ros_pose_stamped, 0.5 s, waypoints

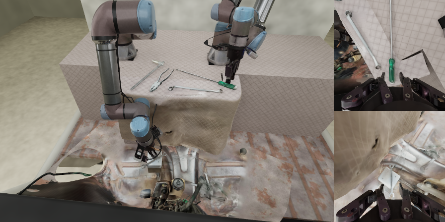R 533 -62 203, -21 8 -97, 76 64 -11, 49. L 285 320 541, 19 2 -98, -86 49 -15, 49. Camera 1117 82 1113, -71 -7 -70, -10 100 0
right_pose: {position: {x: 0.5333, y: -0.0618, z: 0.2031}, orientation: {x: -0.426, y: -0.898, z: 0.010, w: 0.112}}
right_gripper: {position: 0.0494}
left_pose: {position: {x: 0.2850, y: 0.3199, z: 0.5415}, orientation: {x: -0.502, y: 0.860, z: -0.040, w: 0.085}}
left_gripper: {position: 0.0494}

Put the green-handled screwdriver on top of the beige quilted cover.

right_pose: {position: {x: 0.5333, y: -0.0618, z: 0.2032}, orientation: {x: -0.426, y: -0.898, z: 0.011, w: 0.112}}
right_gripper: {position: 0.0496}
left_pose: {position: {x: 0.2719, y: 0.3191, z: 0.6064}, orientation: {x: -0.502, y: 0.860, z: -0.040, w: 0.084}}
left_gripper: {position: 0.0495}
